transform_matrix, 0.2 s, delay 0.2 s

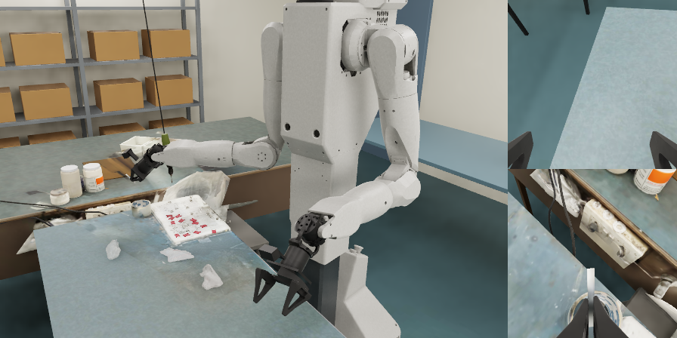R 333 -757 184, 22 -72 -66, -87 -44 20, 4. L 592 292 228, 79 8 -61, -3 -99 -17, 90. Base. Head -55 55. Camera 1240 877 882, -67 -66 -34, -70 71 0
right matrix: 0.435 -0.874 0.217 0.333 -0.533 -0.444 -0.720 -0.757 0.726 0.198 -0.659 0.184; gripper: 0.004
left matrix: 0.610 -0.028 0.792 0.592 -0.150 -0.985 0.081 0.292 0.778 -0.168 -0.605 0.228; gripper: 0.090
base: 0.000 0.000 0.000
head: -0.960 0.967

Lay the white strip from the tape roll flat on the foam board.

right matrix: 0.378 -0.896 0.231 0.328 -0.593 -0.426 -0.683 -0.707 0.711 0.121 -0.693 0.166; gripper: 0.000
